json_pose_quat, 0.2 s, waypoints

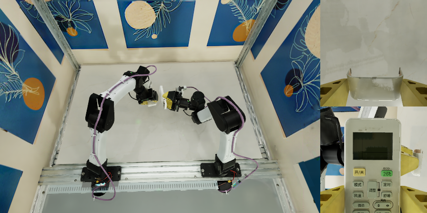R 354 -28 150, 28 96 2, 0 2 -100, 54. L 380 46 85, 0 -40 -92, -4 -92 40, 53. Camera -176 3 956, 51 -1 -86, -3 -100 -1
{"right": {"position": [0.354, -0.028, 0.150], "rotation": [0.707, -0.694, 0.098, -0.099], "gripper": 0.054}, "left": {"position": [0.380, 0.046, 0.085], "rotation": [0.203, 0.979, -0.019, 0.004], "gripper": 0.053}}

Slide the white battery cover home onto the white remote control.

{"right": {"rotation": [0.706, -0.694, 0.098, -0.098], "gripper": 0.013}, "left": {"position": [0.369, 0.029, 0.150], "rotation": [0.379, 0.923, -0.028, 0.057], "gripper": 0.012}}
